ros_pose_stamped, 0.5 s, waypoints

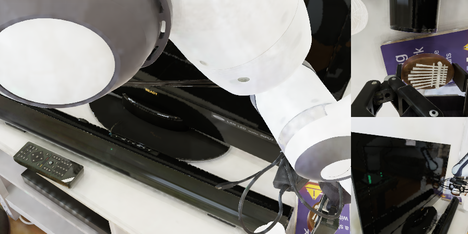R 549 -380 86, 1 1 -100, 94 33 2, 70. Camera 91 -446 766, 49 47 -73, 70 -72 0
pose: {position: {x: 0.5494, y: -0.3797, z: 0.0856}, orientation: {x: 0.579, y: 0.815, z: 0.008, w: 0.002}}
gripper: {position: 0.0705}

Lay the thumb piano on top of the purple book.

pose: {position: {x: 0.5602, y: -0.3885, z: 0.0514}, orientation: {x: 0.591, y: 0.807, z: -0.005, w: 0.019}}
gripper: {position: 0.0300}
